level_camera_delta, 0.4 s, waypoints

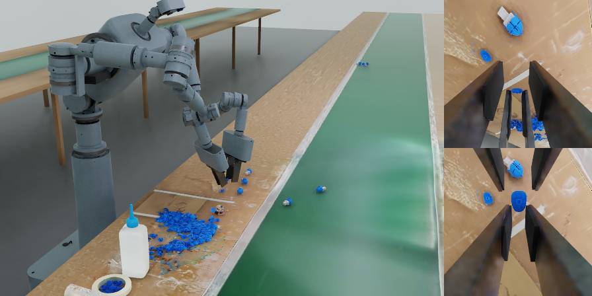R 0 788 1779, 31 93 22, 56 0 -83, 15. L 40 782 1807, -14 98 -10, 58 0 -82, 30. Camera 865, 0 34 94, 100 0 0

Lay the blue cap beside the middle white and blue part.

R500500500500500500496 L490500491500500500500
